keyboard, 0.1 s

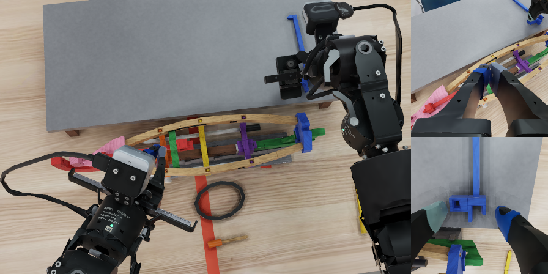R 164 717 294, -6 95 30, 99 1 14, 55. L -60 612 148, 36 42 83, 92 0 -39, 0. Camera 824, 0 97 26, 100 0 0

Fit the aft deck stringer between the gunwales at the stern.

R> f3 x1
